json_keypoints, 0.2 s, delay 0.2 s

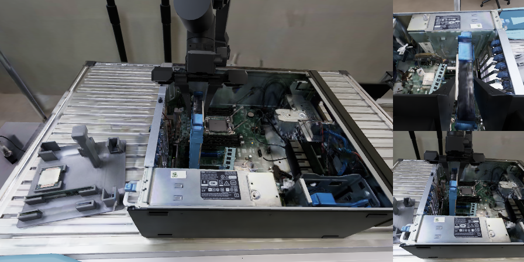R 406 176 185, 54 38 -75, 57 -82 -2, 20. Camera 668 330 471, -57 -34 -75, -56 82 6
{"arm": {"points": [341.2, 130.1, 275.5, 394.4, 192.5, 185.7, 416.9, 160.0, 185.0]}}

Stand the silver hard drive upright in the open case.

{"arm": {"points": [344.1, 128.9, 270.4, 403.6, 182.2, 180.3, 414.9, 165.6, 180.1]}}
